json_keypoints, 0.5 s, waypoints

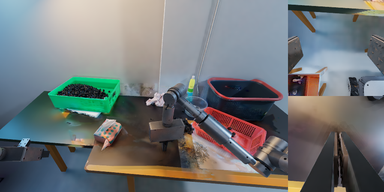R 503 -101 19, 0 -1 -100, 14 -99 1, 1. L 429 454 79, 55 2 -83, 1 -100 -2, 78. Base. Camera 80 0 606, 83 0 -55, 0 -100 0
{"right": {"points": [502.8, -100.2, 139.1, 501.4, -90.7, 19.0, 504.4, -111.6, 19.2]}, "left": {"points": [363.1, 452.2, 179.0, 429.6, 405.3, 78.1, 428.7, 503.3, 79.7]}, "base": [0.0, 0.0, 0.000]}

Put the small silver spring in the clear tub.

{"right": {"points": [503.7, -100.3, 181.0, 502.7, -91.1, 61.0, 505.5, -111.3, 61.1]}, "left": {"points": [363.1, 452.3, 178.8, 429.5, 405.5, 77.9, 428.7, 503.5, 79.4]}}
